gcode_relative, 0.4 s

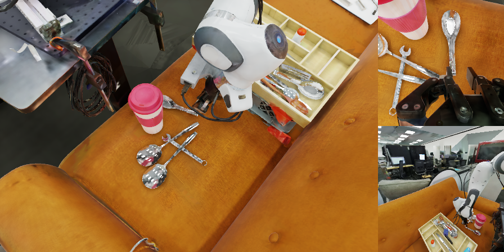R 415 37 90, -43 -6 -90, -11 99 -1, 30. Camera 611 -325 730, -25 38 -89, 85 53 -1

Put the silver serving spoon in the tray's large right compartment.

G91 G1 X-10.0 Y-3.9 Z-14.1 A0.1 B0.4 C0.3 S29.8
